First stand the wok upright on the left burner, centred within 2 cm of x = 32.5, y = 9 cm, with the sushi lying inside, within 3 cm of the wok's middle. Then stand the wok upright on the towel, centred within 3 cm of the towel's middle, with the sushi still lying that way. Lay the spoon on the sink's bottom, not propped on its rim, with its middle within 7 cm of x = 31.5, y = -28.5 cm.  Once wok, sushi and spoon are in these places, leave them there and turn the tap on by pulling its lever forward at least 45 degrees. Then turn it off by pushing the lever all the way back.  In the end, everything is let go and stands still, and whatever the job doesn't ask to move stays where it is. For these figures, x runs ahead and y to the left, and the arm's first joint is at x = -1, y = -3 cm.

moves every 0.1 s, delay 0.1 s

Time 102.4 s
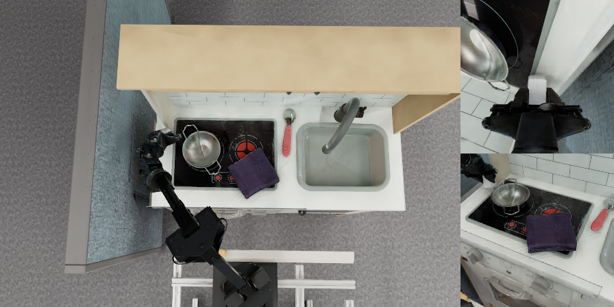C580 R460759310511583554406527478026

R522472490476500503490
R533474491473500501490
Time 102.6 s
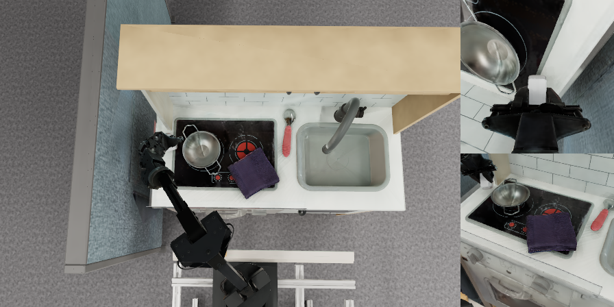C580 R462756306510592538407523471026

R539483490470501500490
R539491490469500500490
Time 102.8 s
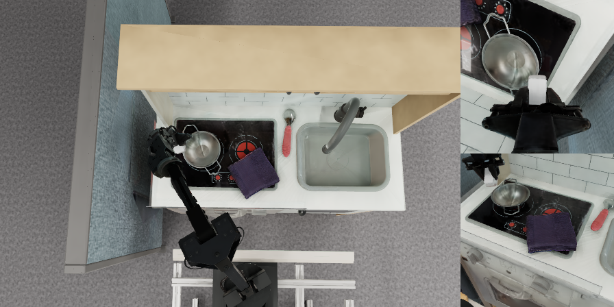C580 R469752304511598518407517466026

R533502492469500499490
R526511493469500498490
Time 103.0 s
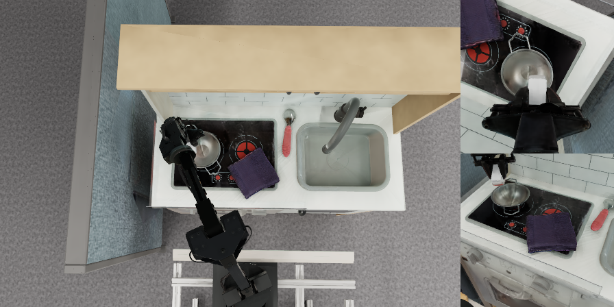C580 R477749302511599497408509463026

R514517495475499498490
R505518497483499499490
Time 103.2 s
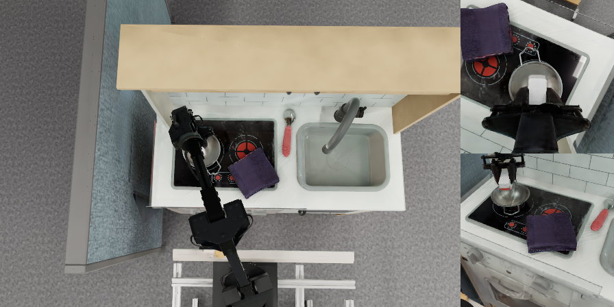C580 R482752301514596476408504461026

R500511497491499500490
R498504497496499500490
